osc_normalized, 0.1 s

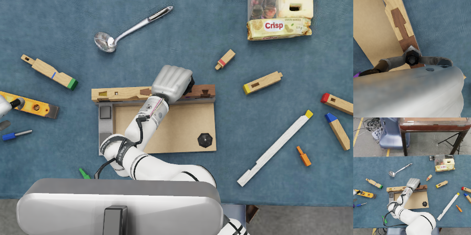R 460 -27 124, -1 0 -100, 95 -31 -1, 24, tips 4 99 116, -9 121 146, -17 78 93, -35 75 87, -51 83 81. L 373 368 213, -1 -28 -96, 75 -64 18, 39, tips -1 87 124, 19 122 151, 18 80 75, 34 84 73, 51 87 68. Camera 226 -42 1136, 15 0 -99, 0 -100 0

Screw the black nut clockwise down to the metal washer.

[0.000, 0.000, 0.000, -0.005, -0.001, 0.008, 0.55, 0.000, 0.000, 0.000, 0.000, 0.000, 0.000, 0.000, 0.000, 0.000, 0.000, 0.000, 0.000, 0.000, 0.000, 0.000, 0.000, 0.000, 0.000, 0.000, 0.000, 0.000, 0.17, 0.000, 0.000, 0.000, 0.000, 0.006, 0.001, 0.000, 0.000, 0.000, 0.000, 0.000, 0.000, 0.000, 0.000, 0.000]
